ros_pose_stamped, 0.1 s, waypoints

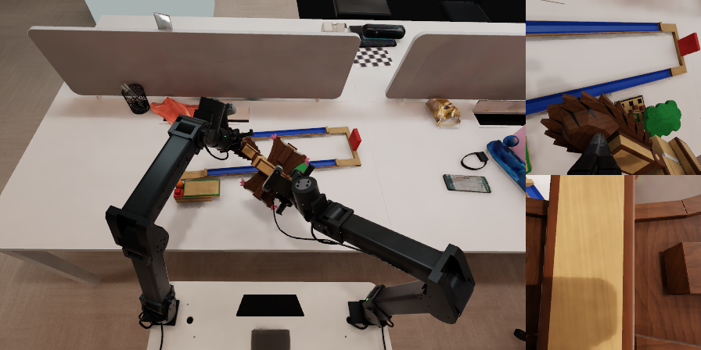R 352 -41 193, 83 32 -45, 55 -54 63, 31. L 444 99 238, 47 -44 -77, -10 -89 45, 0. Camera -93 41 915, 53 -2 -85, 0 -100 2
right_pose: {position: {x: 0.3517, y: -0.0410, z: 0.1930}, orientation: {x: 0.714, y: 0.467, z: 0.511, w: 0.110}}
right_gripper: {position: 0.0312}
left_pose: {position: {x: 0.4443, y: 0.0985, z: 0.2378}, orientation: {x: 0.940, y: 0.010, z: 0.245, w: 0.236}}
left_gripper: {position: 0.0000}

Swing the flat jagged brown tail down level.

right_pose: {position: {x: 0.3517, y: -0.0410, z: 0.1930}, orientation: {x: 0.711, y: 0.470, z: 0.513, w: 0.104}}
right_gripper: {position: 0.0000}
left_pose: {position: {x: 0.4452, y: 0.0997, z: 0.2343}, orientation: {x: 0.941, y: 0.010, z: 0.245, w: 0.232}}
